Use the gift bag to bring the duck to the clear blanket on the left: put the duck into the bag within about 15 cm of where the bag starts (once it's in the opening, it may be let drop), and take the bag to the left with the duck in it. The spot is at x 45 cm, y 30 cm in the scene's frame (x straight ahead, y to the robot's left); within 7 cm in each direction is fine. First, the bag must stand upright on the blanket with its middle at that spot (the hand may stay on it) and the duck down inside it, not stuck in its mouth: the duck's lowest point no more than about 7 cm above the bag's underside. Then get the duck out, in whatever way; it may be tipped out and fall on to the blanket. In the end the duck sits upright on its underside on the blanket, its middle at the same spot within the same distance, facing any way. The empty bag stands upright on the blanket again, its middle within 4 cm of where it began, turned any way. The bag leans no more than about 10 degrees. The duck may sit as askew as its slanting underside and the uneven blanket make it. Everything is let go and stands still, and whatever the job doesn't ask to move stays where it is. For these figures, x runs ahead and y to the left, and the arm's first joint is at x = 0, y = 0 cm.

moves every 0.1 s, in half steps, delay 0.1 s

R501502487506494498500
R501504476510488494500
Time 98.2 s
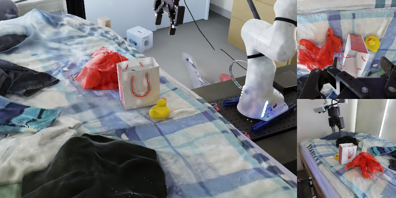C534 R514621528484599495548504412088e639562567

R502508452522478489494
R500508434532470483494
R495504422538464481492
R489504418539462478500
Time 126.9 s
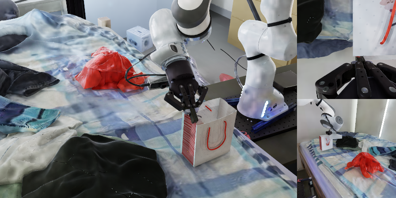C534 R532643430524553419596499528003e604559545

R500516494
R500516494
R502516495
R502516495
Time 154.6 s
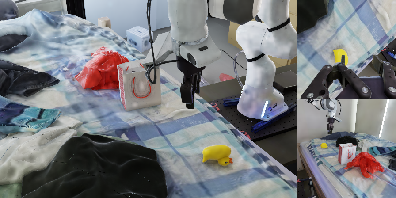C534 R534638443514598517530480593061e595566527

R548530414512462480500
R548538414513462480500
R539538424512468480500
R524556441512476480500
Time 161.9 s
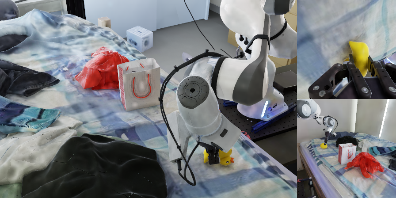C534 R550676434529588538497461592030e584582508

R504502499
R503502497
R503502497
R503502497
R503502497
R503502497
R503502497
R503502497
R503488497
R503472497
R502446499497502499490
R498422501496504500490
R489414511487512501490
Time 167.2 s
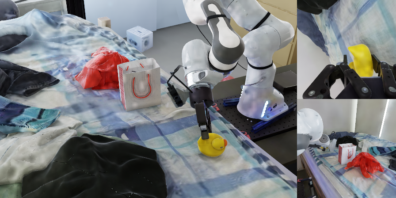C534 R545674444505550414533581549053e560596594

R477498485
R480498487
R487500488
R493500492
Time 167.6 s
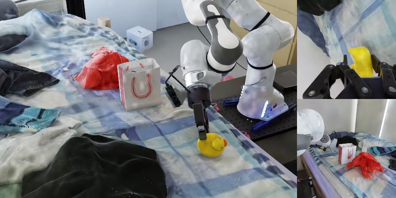C534 R543674443504550413531582549053e559596593

R499500496
R499492509
R498484522
R496470545
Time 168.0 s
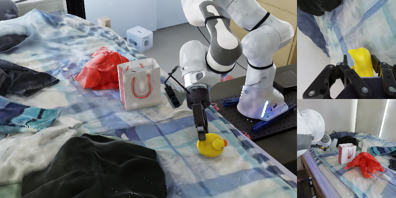C534 R543674443504550413531582549053e560596594

R496456566
R499428578e606470589
R504408580e626464590
R509410567
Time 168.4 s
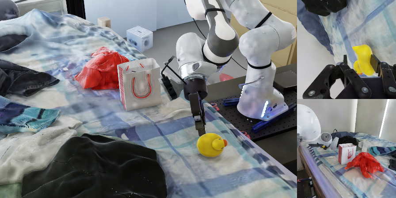C534 R540666449505548412531583547053e567595601

R514416552506502500500
R514450531506502500500
R515478516506500500500
R516500509506500500500
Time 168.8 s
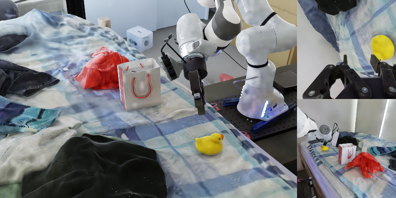C534 R540652456504548412531583546053e581591610

R514508507506500500500
R511510506506500500500
R509508507
R509508507
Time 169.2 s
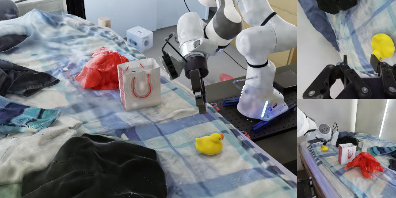C534 R541652455504548412531583546053e582591611

R509508507
R509508507
R509508507
R509508507
R507508508
R503508507
R500506506
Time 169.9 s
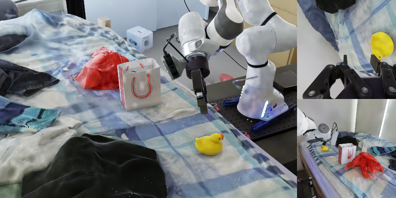C534 R542653456504549413531582548053e582590610

R499502503
hold
hold
hold
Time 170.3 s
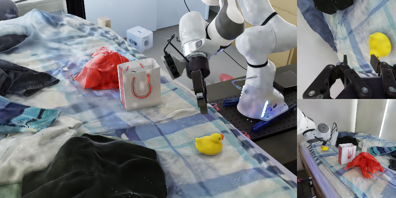C534 R542654456504550414531582549053e583589610

hold
hold
hold
hold
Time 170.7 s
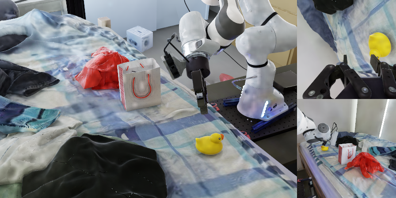C534 R542654456504550414531581549053e583589610

hold
hold
hold
hold
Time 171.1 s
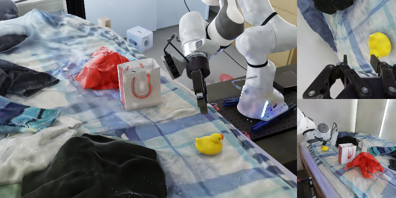C534 R542654456504550414531581549053e583589610

hold
hold
hold
hold
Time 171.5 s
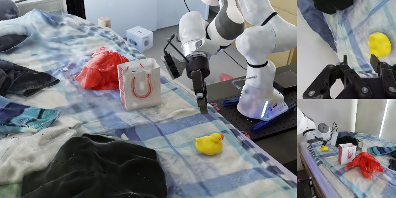C534 R542654456504550414531581549053e583589610

done
